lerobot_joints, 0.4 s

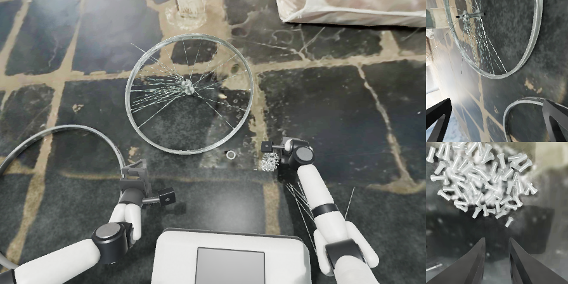R joints -14 17 -20 -74 -62 20 -76, 494 -210 38, -2 1 -100, 99 -11 -2, 23. L joints -43 90 -86 -139 -11 44 14, 351 264 284, 78 4 -62, -62 0 -78, 89. Camera 220 6 941, 34 8 -94, 6 -100 -7
{"right_j1.pos": -13.7, "right_j2.pos": 17.1, "right_j3.pos": -19.9, "right_j4.pos": -74.0, "right_j5.pos": -62.2, "right_j6.pos": 19.5, "right_j7.pos": -76.0, "right_grip.pos": 26, "left_j1.pos": -43.1, "left_j2.pos": 89.6, "left_j3.pos": -86.1, "left_j4.pos": -139.0, "left_j5.pos": -11.4, "left_j6.pos": 43.5, "left_j7.pos": 14.1, "left_grip.pos": 99}

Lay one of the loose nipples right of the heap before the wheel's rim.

{"right_j1.pos": -15.4, "right_j2.pos": 14.0, "right_j3.pos": -18.3, "right_j4.pos": -68.1, "right_j5.pos": -63.5, "right_j6.pos": 17.6, "right_j7.pos": -73.2, "right_grip.pos": 26, "left_j1.pos": -43.6, "left_j2.pos": 89.5, "left_j3.pos": -86.3, "left_j4.pos": -139.0, "left_j5.pos": -11.2, "left_j6.pos": 44.2, "left_j7.pos": 13.8, "left_grip.pos": 99}
